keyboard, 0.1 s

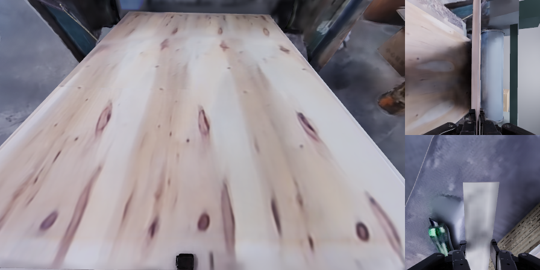R 496 756 68, -23 88 41, -87 0 -49, 35. L -20 304 -87, 1 38 93, 1 -93 38, 6. Camera 866, 1 94 34, 100 -1 0

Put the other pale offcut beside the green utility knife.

R> f6 x35 L> x6
